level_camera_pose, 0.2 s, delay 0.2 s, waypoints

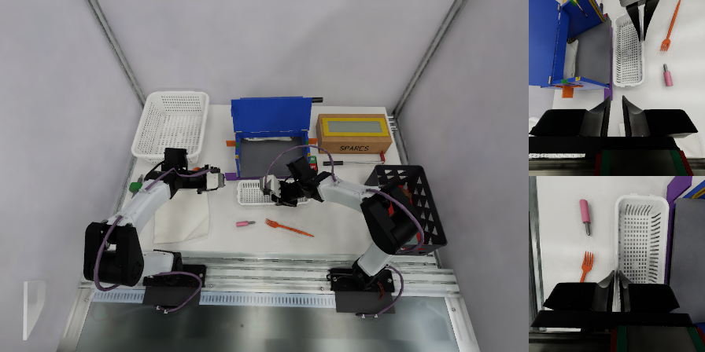R 41 909 426, -70 71 6, -2 -10 99, 7. L -148 823 465, 84 48 25, 4 41 -91, 20. Camera 960, 0 86 51, 100 0 0
R510727357430571506498490599007 L463706366584548525504541409020

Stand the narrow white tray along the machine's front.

R510727361430571506497489599000 L463706366584549525504541409020
